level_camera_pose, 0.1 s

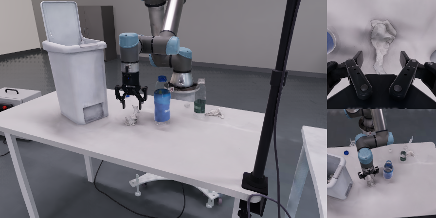R -140 422 991, 0 100 0, -99 0 13, 70. Camera 484, 0 40 92, 100 0 0
R465605498500600500401500513070

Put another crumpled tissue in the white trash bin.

R465611498500600500401500513070
